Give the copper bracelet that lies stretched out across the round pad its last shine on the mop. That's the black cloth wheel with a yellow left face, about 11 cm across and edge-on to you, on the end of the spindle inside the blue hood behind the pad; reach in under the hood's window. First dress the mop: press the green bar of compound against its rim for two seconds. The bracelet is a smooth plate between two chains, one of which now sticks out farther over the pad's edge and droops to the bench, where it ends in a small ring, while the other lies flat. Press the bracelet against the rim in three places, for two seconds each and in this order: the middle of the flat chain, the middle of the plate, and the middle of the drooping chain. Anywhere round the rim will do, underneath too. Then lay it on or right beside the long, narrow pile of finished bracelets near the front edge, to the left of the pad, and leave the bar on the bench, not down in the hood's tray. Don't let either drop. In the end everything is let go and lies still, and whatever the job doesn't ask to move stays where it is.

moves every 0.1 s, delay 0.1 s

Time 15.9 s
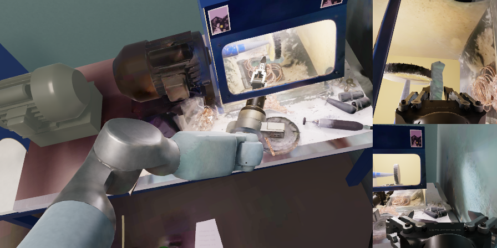C556 R574645308507526596600498494104e558623145 L522665402530493595507600505028e445605298

L500500501
L501502501499500500490
L500504500
L500506499
L500507499
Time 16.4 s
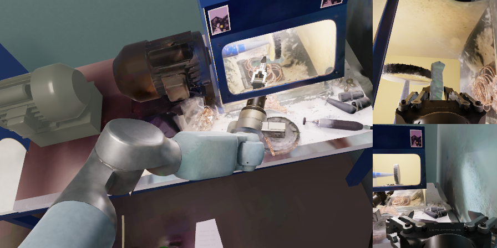C556 R574645308507526596600498494104e558623145 L522666402530493595507600505028e446606298

L501505499
L501502499
L500501500
hold
L499502495498501500490
L499504489498502501490
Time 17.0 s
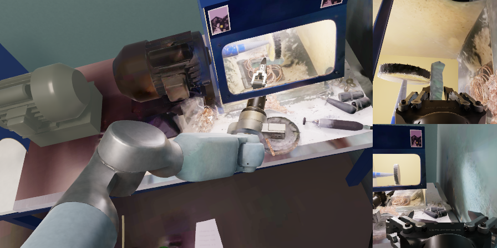C556 R574645308507526596600498494104e558623145 L522667402530494595507600504028e444606298

L498506479497505502490
L498508469496507502490
L494506465497506501490
L495505462497505500490
L497504471498503500490
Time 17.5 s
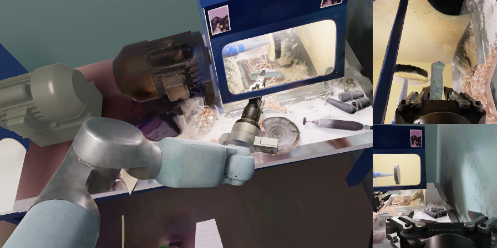C556 R574645308507526596600498494104e558623145 L519669388538499593505600499028e434603298

L495503471496503497490
L492503467494503494490
L491504471494503495490
L493504471491502492490
L491503469488501488490
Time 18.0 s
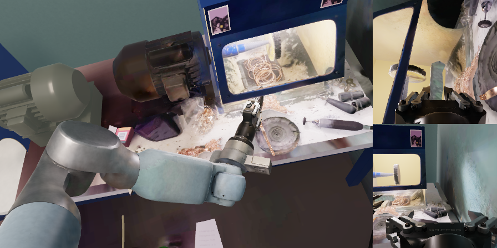C556 R574645308507526596600498494104e558623145 L516669375542504591513599490028e424601296

L491502474486498488490
L493501480485495489490
L497498484484493489490e482501491
L496499484484493489490e483502490
L495498485485493489490
